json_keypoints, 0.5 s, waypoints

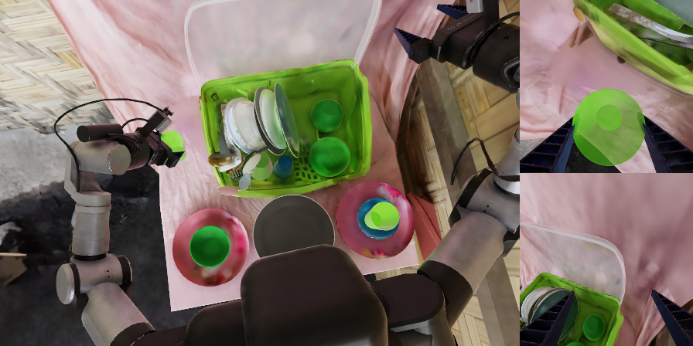R 526 -386 507, 86 29 -41, 32 -95 -1, 103. L 521 194 139, 34 -46 -82, -81 -59 0, 76. Camera 150 17 1076, 24 -5 -97, -22 -98 0
{"right": {"points": [422.5, -421.0, 556.4, 506.3, -327.4, 507.2, 545.7, -444.3, 506.4]}, "left": {"points": [480.7, 248.7, 238.0, 482.2, 165.4, 139.2, 559.8, 222.5, 139.2]}}

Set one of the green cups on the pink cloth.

{"right": {"points": [422.4, -420.8, 556.5, 506.3, -327.3, 507.2, 545.5, -444.3, 506.5]}, "left": {"points": [499.4, 251.6, 212.6, 520.5, 180.5, 114.3, 563.4, 214.7, 114.1]}}
